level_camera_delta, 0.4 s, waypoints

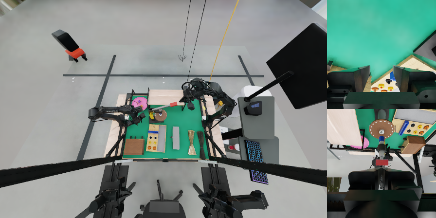R 131 627 346, -74 67 -7, 9 0 -100, 0. L -257 946 257, 27 87 -41, 85 -2 52, 43. Camera 1024, 0 91 41, 100 0 0

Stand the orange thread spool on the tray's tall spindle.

R500500500500500500500 L505511602493427489501
